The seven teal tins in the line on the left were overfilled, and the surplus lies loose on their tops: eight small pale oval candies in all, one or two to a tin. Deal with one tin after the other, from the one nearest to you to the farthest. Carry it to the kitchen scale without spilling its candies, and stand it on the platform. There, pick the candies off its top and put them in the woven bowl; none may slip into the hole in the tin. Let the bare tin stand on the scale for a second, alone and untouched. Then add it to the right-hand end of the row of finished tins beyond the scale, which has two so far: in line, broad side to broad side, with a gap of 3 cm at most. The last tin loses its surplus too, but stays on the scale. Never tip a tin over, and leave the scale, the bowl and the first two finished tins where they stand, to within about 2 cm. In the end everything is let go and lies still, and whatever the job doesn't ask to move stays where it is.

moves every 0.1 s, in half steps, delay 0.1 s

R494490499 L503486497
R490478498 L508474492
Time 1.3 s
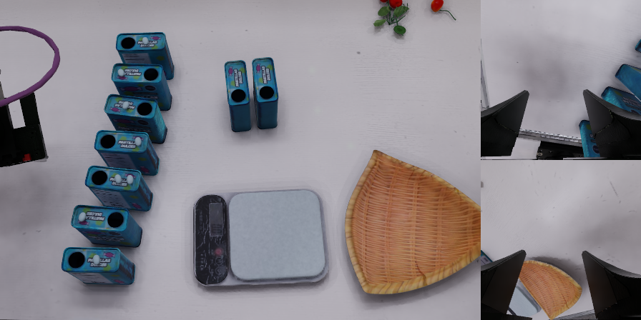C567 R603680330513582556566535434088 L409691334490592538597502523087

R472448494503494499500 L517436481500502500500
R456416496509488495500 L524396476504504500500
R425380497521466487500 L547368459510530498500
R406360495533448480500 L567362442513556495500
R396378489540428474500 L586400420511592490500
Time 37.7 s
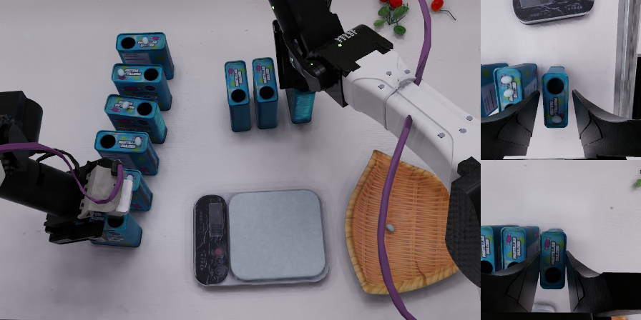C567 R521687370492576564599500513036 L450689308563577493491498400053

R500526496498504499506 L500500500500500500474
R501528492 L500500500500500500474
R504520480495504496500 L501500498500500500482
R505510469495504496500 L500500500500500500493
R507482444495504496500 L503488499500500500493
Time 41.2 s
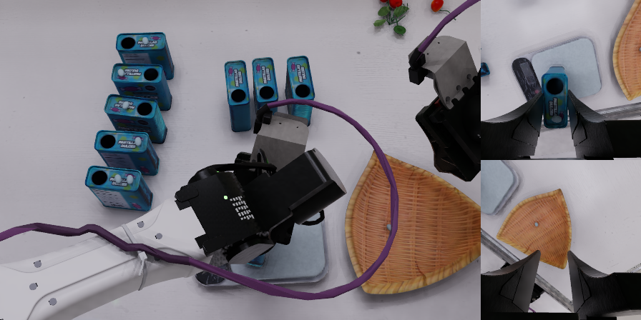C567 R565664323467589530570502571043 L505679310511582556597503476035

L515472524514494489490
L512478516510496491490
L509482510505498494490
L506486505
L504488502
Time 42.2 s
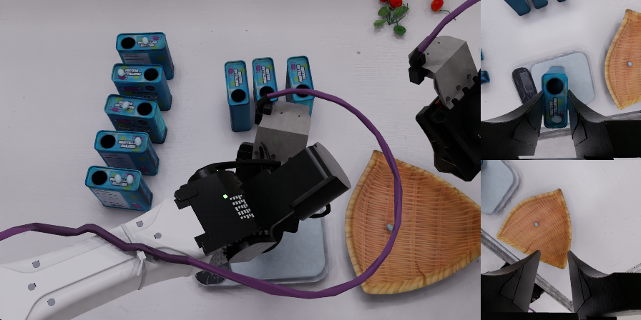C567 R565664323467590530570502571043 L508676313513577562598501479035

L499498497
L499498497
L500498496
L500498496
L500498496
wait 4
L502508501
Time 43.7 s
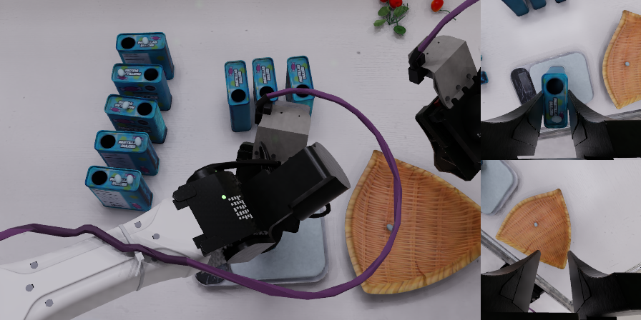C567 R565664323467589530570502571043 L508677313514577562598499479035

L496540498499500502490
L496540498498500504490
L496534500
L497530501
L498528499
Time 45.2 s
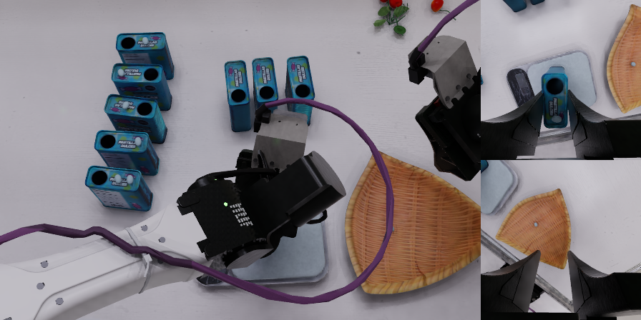C567 R565664323467589530570502571043 L508681313514577562598499479035

L496510498
L496510498
L496508498
L496508498
L496508498
L496508498
L496508498
L498504499499500502540
L498500499500500500540
L498496499500500500538
L498484499502500496508
L500466496502500495505
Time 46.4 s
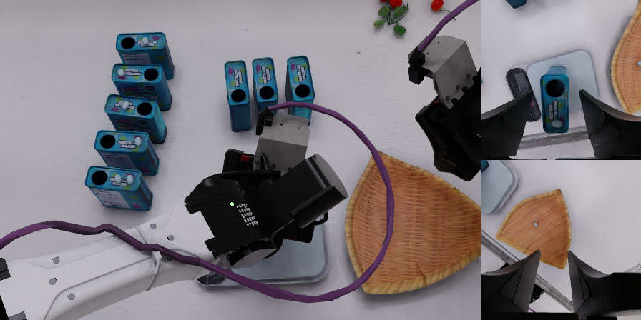C567 R565664323467589530570502571043 L508684313512578561598501479079

L499454493
L497422483
L494390473
L496372470503500493500
L490372469504500491500
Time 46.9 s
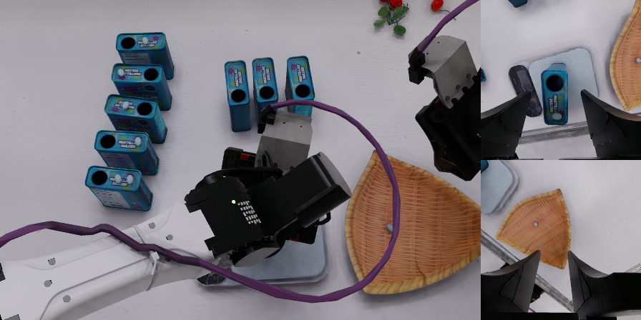C567 R565664323467589530570502571043 L509678311513579560597502477080

L469398475502528495500
L455420482502556496500
R486500496 L426446493503590497493
R475500493500496500500 L405464508506610496493
R437500483501488498495 L390480517508622492489
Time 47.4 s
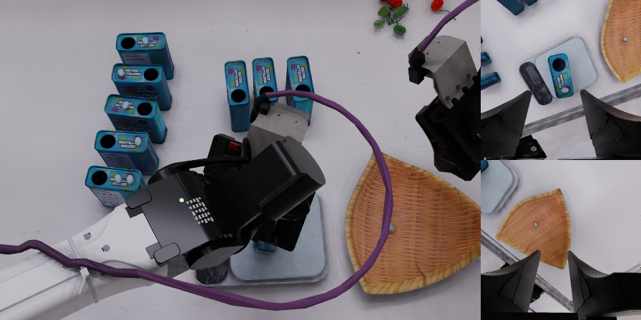C567 R565664323467590530571502571043 L498669310528581552588501452074

R403500472499480497495 L398484514509632489494
R359502457499470497491 L404488510510636487491
R339502448497464497494 L405494502511638485494
R327500447497462497491 L405496497509636484491
R322496452500462496494 L401500495507632485494
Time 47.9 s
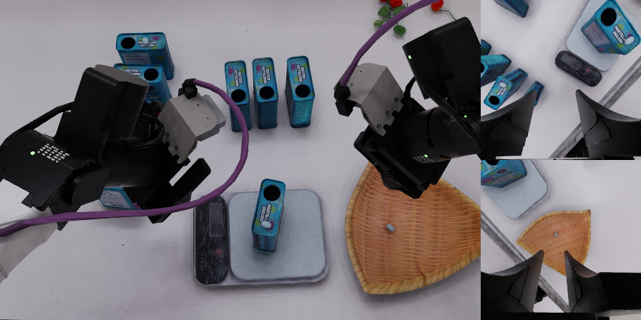C567 R540666314464591519551502586031 L472673318552582526546499411062

R328488459503464499492 L410498506505620485493
R336486460504464500495 L411492517508608482500
R361494469505472502494 L433498514506584481495
R382502476505476502500 L454508506506562481500
R420514484505486502500 L488506488504540482500
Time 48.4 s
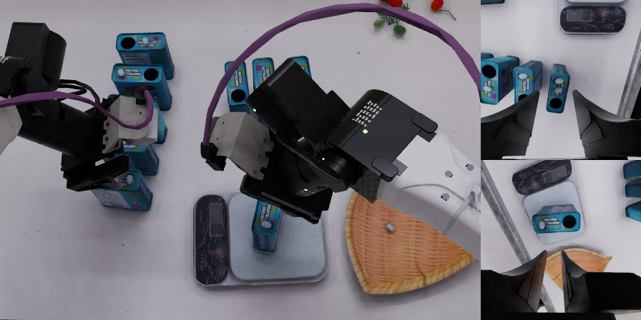C567 R509668305462592509527502596020 L453681326557582496498497400053

R443520494505490504500 L509494480503522484500
R468516499505496504500 L518480479501512483500
R482516496 L519478478498506484500
R490514493 L517478477496502485500
R493512490 L518478475494500484500
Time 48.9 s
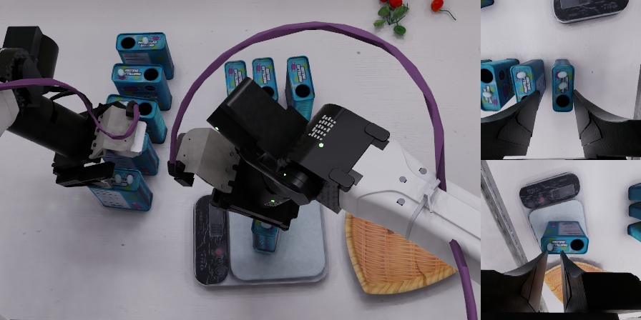C567 R504673305461592509524501597020 L452683326558581493488500401053

R491500491 L517476477493500486500
R491498491 L517476477495500487500
R491498490 L513476480495500487500
R494498489 L511480485498500490500
R493498490 L507482490499498493500
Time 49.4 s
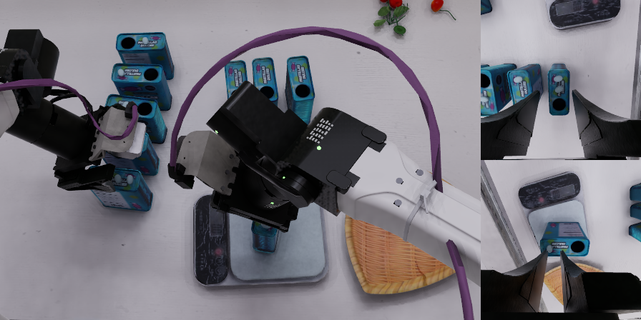C567 R503673305461591509524501597020 L454682324562578490488497401053

R498498495 L502486495
L501488498
L499494502
R500496500
R500496500 L498502504
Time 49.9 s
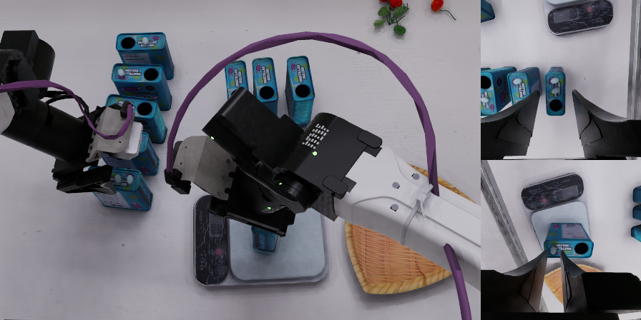C567 R503673304461592509523501597020 L454680323563577491488498401053

R500496500 L498504504
R500496500 L498502504
R500496500 L498502504
R500496500 L498502504
L498502504
L498502504
L498502504
L498502504
R500502500 L498502504
R500510500 L498502504
R500516500 L498502504
R500522500
R502520501
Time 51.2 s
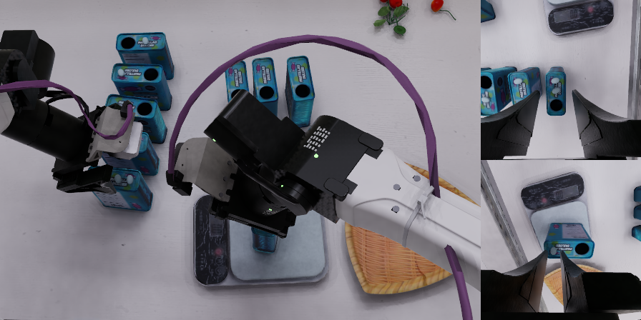C567 R503675304461592509523501597020 L454680323563577491488498401053

R503516499
R500508500
hold
hold
hold
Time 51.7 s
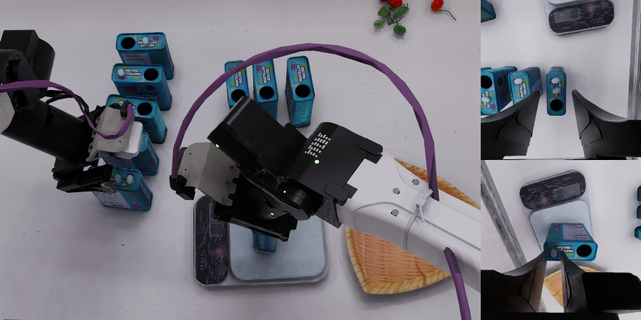C567 R503676304460591509523501597020 L454680323563577491488498401053

hold
hold
hold
R502502501499500497485
R500502500498500499485
R500502500498500499491
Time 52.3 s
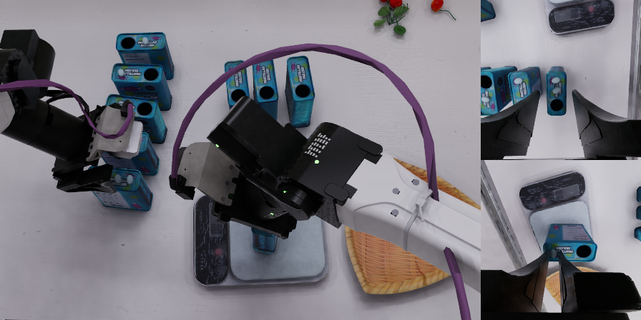C567 R503676304460591509523501597007 L454680323563577491488498401053

hold
R502490501
R502474501
R505454502499502497500
R507434503500504500500
R539444511501518503500
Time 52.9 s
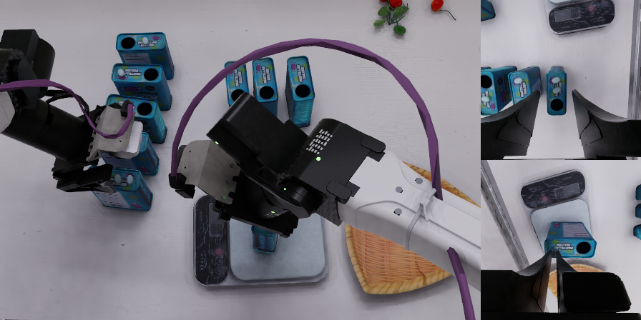C567 R503671304460591510524500597007 L454680323563577491488498401053

R572466515501532503500
R625488519502550505500
R662500524504562506500
R676518532509568510500
R669528538512568512500
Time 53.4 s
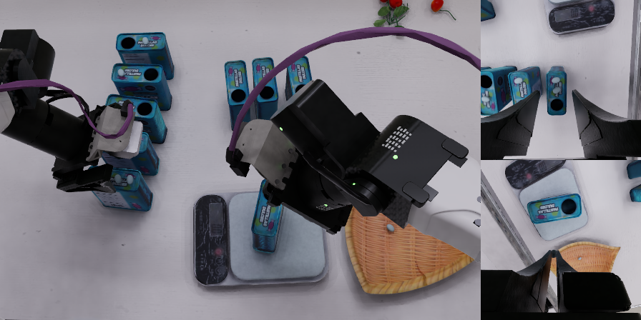C567 R526670305462590520549501587007 L454680323563577491488498401053

R652560541514562513500
R639584542512558512500
R612602539511546509500
R591606536512538508500
R556594531510524507500
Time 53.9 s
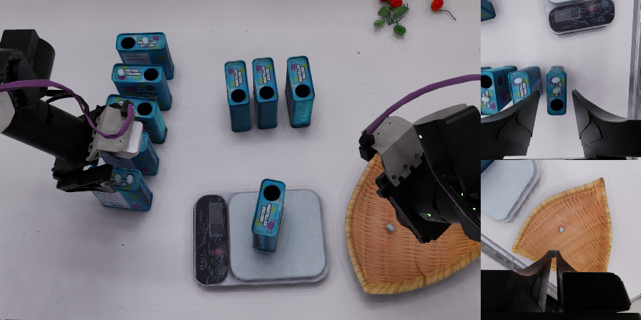C567 R558690307472589536579500561007 L454680323563577491488498401053

R536584527510516507500
R514558524508508506500
R503546517505502504500
R497528512503500503513
R499518508501500503513
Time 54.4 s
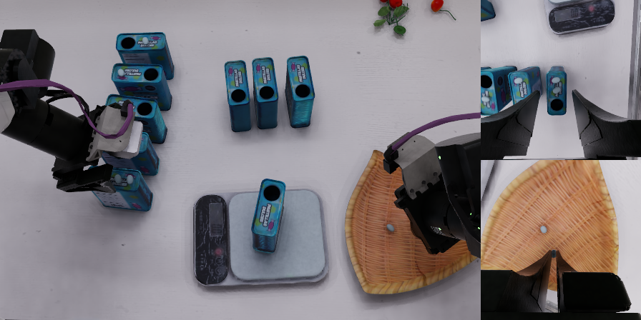C567 R561700308474588539583499556009 L454680323563577491488498401053

R500512504499500502511
R499510502
R499498502
R500486500
R493450501499504502500
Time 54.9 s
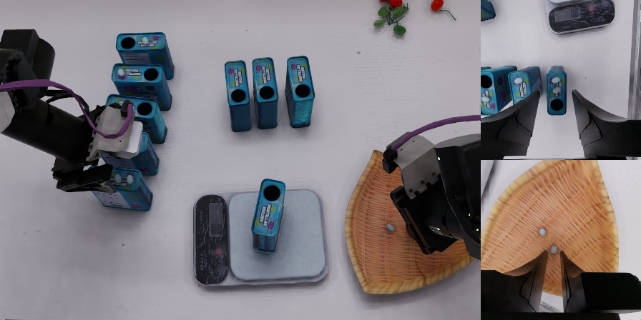C567 R561700308474588540583499556020 L454680323563577491488498401053

R485416504501508503500
R457372514509528504500
R433352514514544504500
R411364504512566503500
R407380502510586502500
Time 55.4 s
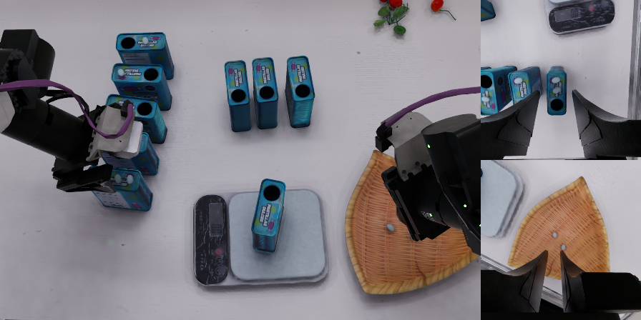C567 R550678310475583549588498548020 L454680323563577491488498401053

R401414506508600501519
R395440515512608499519
R394466516514602498525
R398476518517594497512
R410486521519578497517
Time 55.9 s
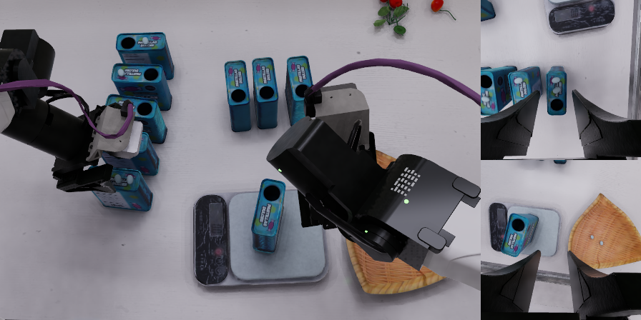C567 R518665310501580559600499500051 L454680324563577491488498401053

R420492523518564499510
R447514520516544498509
R467530516512530497500
R498534510510518493500
R507528510509510491500
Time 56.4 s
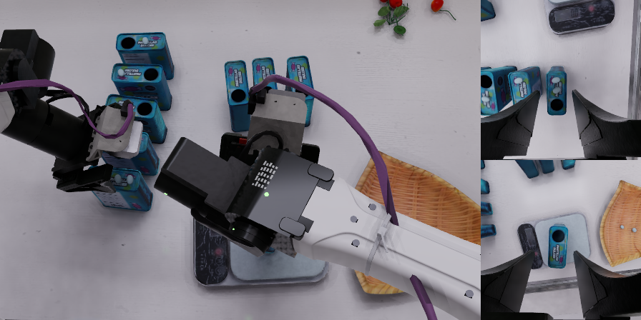C567 R506669312512578561598501479061 L454680324563577491488498401053

R511520509507506490500
R512516508507504490500
R509512509507504490500
R509512509507502490500
R510512507505502489500
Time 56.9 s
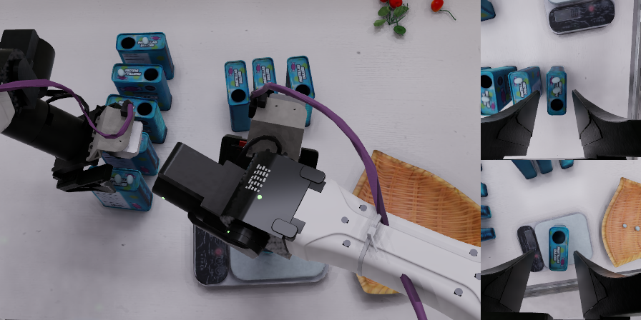C567 R506670312513577562598502478061 L454680324563577491488498401053

R510512507505502489500
R508510506504502491500
R507510503501502492500
R506508501
R506504501
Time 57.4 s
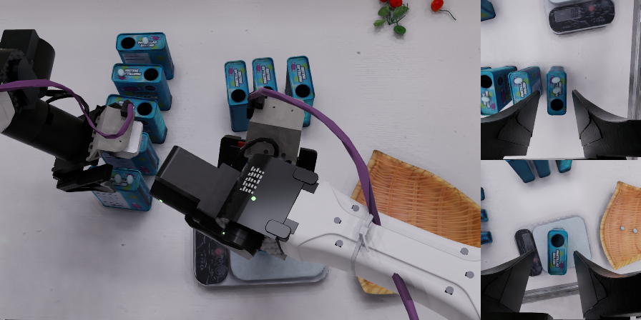C567 R507671313516575564597499477061 L454680324563577491488498401053

R505500498
R503498497
R503498497
hold
hold
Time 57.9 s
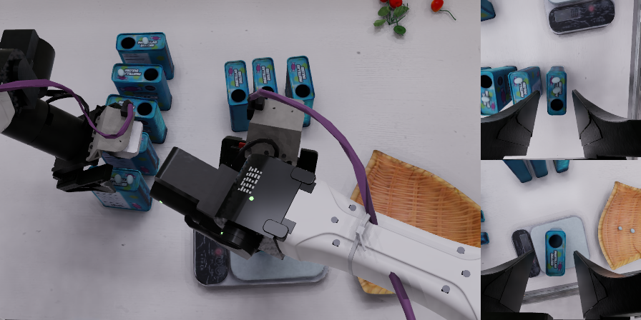C567 R508671313517575563597497477061 L454680324563577491488498401053

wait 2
R494508504502500505500
R490518507504500506500
R490536507504500506500
R490544507503500508500
R493538506502500505500
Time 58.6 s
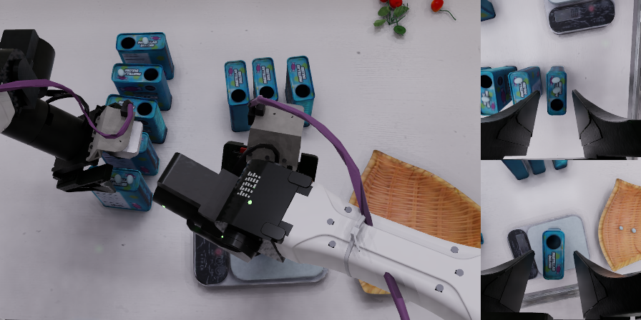C567 R508677313518576563597496477061 L454680324563577491488498401053

R496530505
R493512506504500506500
R493506506502500505500
R492496508504500506500
R492494508504500506500
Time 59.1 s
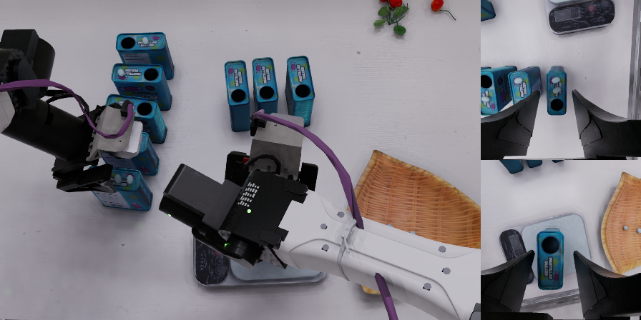C567 R509681312519576563597495477061 L454680324563577491488498401053

R493494506502500505500
R495494506
R496494505
R497494503
R499496502
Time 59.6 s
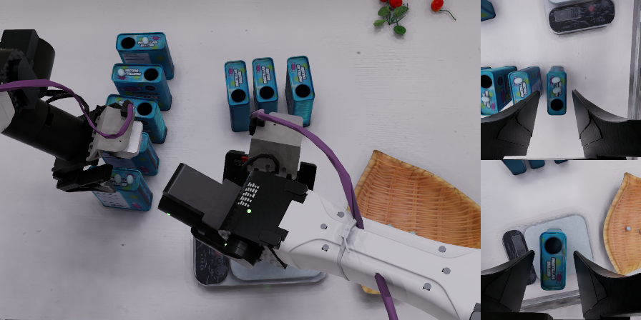C567 R508681313517575563597497477061 L454680324563577491488498401053

R499496502
R500496500
R500496500
R501496498
R500496500
R501496498
hold
R501496498
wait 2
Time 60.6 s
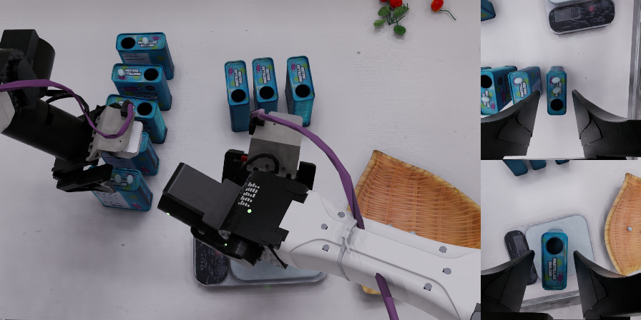C567 R508681313517575564597498477061 L454680324563577491488498401053

hold
hold
hold
hold
R500502500500500500465
R500502500500500500465
